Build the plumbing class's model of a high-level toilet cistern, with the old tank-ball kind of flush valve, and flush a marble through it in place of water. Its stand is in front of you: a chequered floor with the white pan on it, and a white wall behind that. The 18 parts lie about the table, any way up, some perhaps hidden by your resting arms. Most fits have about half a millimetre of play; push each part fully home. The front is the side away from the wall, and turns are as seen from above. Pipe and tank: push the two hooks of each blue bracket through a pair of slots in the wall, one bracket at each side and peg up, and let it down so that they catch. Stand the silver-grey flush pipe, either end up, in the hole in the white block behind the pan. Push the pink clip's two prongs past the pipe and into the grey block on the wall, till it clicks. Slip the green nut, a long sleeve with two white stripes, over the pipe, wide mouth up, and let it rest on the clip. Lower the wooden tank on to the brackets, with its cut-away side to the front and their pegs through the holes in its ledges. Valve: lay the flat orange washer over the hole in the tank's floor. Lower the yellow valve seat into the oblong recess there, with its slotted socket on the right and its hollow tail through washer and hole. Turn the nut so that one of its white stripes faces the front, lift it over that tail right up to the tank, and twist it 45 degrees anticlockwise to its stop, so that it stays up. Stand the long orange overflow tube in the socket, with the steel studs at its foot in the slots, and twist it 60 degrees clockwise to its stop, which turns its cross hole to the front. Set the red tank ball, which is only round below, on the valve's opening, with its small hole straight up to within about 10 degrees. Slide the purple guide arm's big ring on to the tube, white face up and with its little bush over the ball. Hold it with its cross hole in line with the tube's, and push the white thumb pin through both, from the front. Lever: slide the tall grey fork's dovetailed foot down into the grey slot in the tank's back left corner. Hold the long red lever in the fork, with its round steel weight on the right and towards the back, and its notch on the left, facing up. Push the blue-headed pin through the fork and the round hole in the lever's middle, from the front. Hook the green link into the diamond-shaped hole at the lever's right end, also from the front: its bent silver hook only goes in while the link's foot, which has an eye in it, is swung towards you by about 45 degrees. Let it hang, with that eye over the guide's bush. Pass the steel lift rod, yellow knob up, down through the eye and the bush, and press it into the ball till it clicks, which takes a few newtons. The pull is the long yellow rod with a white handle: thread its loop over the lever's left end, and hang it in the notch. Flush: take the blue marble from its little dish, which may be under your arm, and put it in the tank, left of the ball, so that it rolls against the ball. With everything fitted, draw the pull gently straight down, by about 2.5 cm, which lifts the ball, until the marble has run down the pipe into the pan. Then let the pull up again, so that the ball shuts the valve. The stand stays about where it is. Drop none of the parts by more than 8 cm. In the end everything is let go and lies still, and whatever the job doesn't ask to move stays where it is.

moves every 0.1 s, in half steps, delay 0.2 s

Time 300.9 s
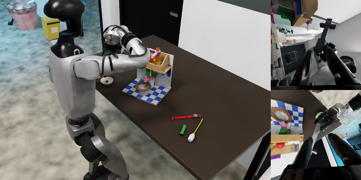C537 R474640505492583555402485509042e507610449 L473653509578442477452421537023e407666498

R500484490
R500490492
R500496496
hold
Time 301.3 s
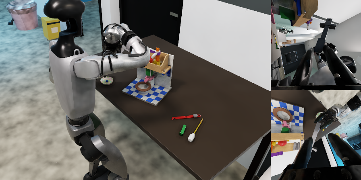C537 R475638504492583555402485509042e507608448 L473653509578442477452421537023e407666498

hold
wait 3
R494504496506508500500
R492508492514516497500
R494506496514514497500
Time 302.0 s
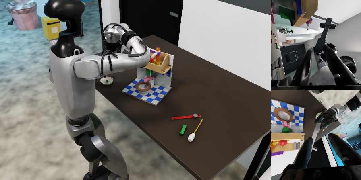C537 R475637503492583555402485509042e507608447 L473653509578442477452421537023e407666498

R500500500508508498500
R498502500510512498500
R496508494514518497500
R492512492520524495500
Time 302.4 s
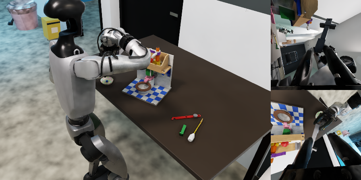C537 R473638502496580560402485514042e507610446 L473653509578442477452421537023e407666498

R490512492520524495500e498504506
R488512491520524495500e497500514
R492514490520526497500
R490516490520524499500
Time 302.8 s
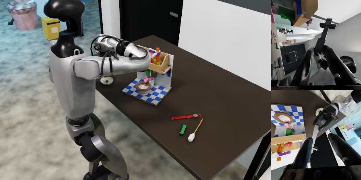C537 R471640501506573568404485525042e507612447 L473653509578442477452421537023e407666498

R494514500514522499500
R500506504508514500500
R506504502504508500500
R502504498
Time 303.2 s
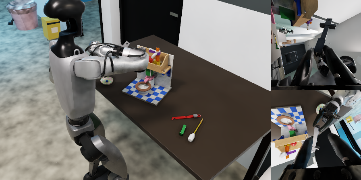C537 R470642500517567572408484536042e506615453 L473653509578442477452421537023e407666498

hold
hold
hold
hold
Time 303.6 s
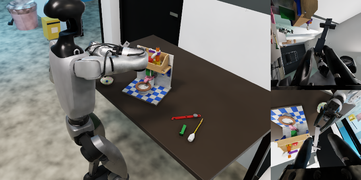C537 R470643500519567572409484538042e505615453 L473653509578442477452421537023e407666498

hold
hold
hold
hold
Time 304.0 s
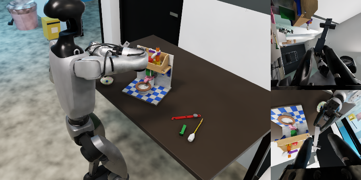C537 R470642500519566573409483538042e505615453 L473653509578442477452421537023e407666498

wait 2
R502496502492488500500
R506490506484478503500
R510486510478474505500
R509484512478474507500e502448462
R509484514478472507500e499456474
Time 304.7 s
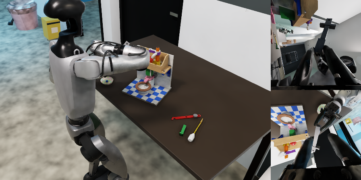C537 R471642500513570571406486531042e507611449 L473653509578442477452421537023e407666498

R511482514476474507500
R513482513476474509500
R515478511478474509500
R512484509486486509500 L501496516496494496490
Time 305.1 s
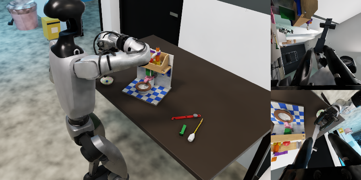C537 R473639502500579562402488515042e507604444 L473653509578442477452421537023e407666498

R506488508494496506500 L501492532494488494490
R509488516505506520500 L499482562487476485490
R515484525514512533500 L498472582485468477490
R556452552539522532500 L494458598485454469490
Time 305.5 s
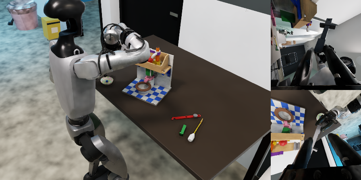C537 R474639503492583555401485507042e506602444 L473653512578440482449422537023e408666499

R591420574559528521500 L489444605488444464490
R613392575572526503500 L484420593501436472490
R619378565576520491500 L483404575513432481490
R610376543573508477500 L484390547522434495490e542508454
